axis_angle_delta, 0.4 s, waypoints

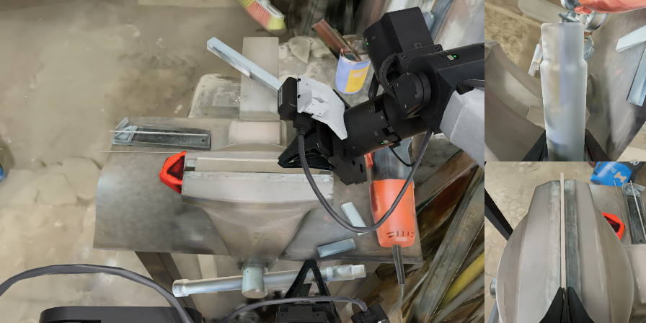R 337 -5 214, -11 76 -64, 99 14 -2, 2. L 243 -62 80, 100 4 -7, -5 -38 -92, 21. Camera 3 -2 716, 54 9 -84, 17 -98 0

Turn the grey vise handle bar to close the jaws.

right position: 0.0 0.0 0.0; gripper: 0.0
left position: 0.1 0.1 -4.4; rotation: 0.99 0.08 -0.14 27.9; gripper: 0.0
